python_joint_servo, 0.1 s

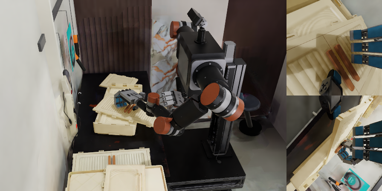R joints 96 -100 -12 29 -130 -96 -76, 202 -57 84, 83 -16 -53, -54 -7 -84, 51, tips -99 -60 140, -109 -125 141, -82 -141 138, -55 -156 134. L joints -128 -103 -21 62 67 -7 95, 417 -87 100, 20 1 -98, 86 -47 17, 44, tips -100 64 137, -103 122 138, -76 136 136, -45 145 129. Camera 501 1559 1322, -9 -82 -56, -99 11 0
right.servo_j([1.673, -1.750, -0.211, 0.501, -2.263, -1.668, -1.326])
right.gripper.move(0.051)
right.move_thumb(-0.099, -0.060, 0.140)
right.move_index(-0.109, -0.125, 0.141)
right.move_middle(-0.082, -0.141, 0.138)
right.move_ring(-0.055, -0.156, 0.134)
left.servo_j([-2.226, -1.800, -0.371, 1.076, 1.173, -0.121, 1.650])
left.gripper.move(0.044)
left.move_thumb(-0.100, 0.064, 0.137)
left.move_index(-0.103, 0.122, 0.138)
left.move_middle(-0.076, 0.136, 0.136)
left.move_ring(-0.045, 0.145, 0.129)

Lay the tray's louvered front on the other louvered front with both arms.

right.gripper.move(0.054)
right.move_thumb(-0.099, -0.060, 0.139)
right.move_index(-0.108, -0.125, 0.141)
right.move_middle(-0.081, -0.141, 0.138)
left.servo_j([-2.232, -1.801, -0.363, 1.074, 1.162, -0.126, 1.653])
left.gripper.move(0.046)
left.move_middle(-0.076, 0.137, 0.136)
left.move_ring(-0.045, 0.144, 0.128)
